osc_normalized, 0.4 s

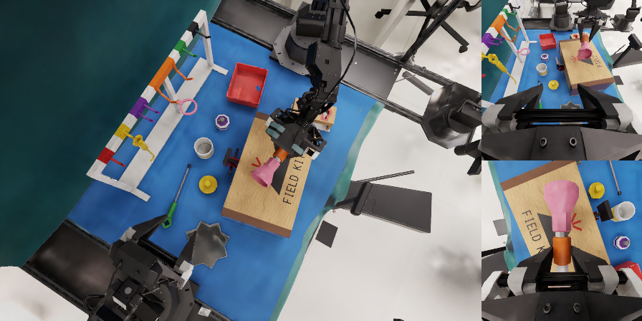R -114 -43 170, 8 44 -90, 99 -16 1, 31. L 2 254 276, 1 -87 -50, -100 -2 0, 68. Camera -118 201 891, 12 -22 -97, -87 -49 0

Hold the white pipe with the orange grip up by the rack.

[0.003, -0.004, -0.010, 0.000, 0.000, 0.000, 0.43, 0.000, 0.000, 0.000, 0.000, 0.000, 0.000, -1.00]
